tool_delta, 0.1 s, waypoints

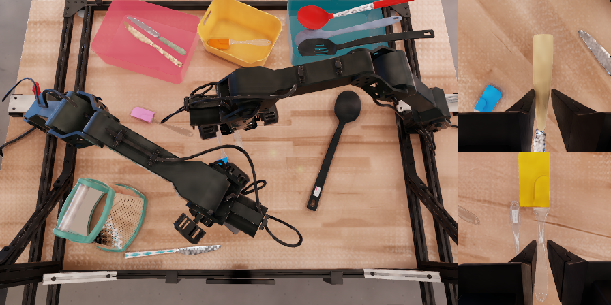R 15 758 279, -7 98 17, 97 3 25, 10. L -34 759 83, 0 100 0, -64 0 -77, 16. Camera 831, 0 96 27, 100 0 0

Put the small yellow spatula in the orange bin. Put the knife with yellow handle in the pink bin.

R625499498518513493490 L467483498500500501484
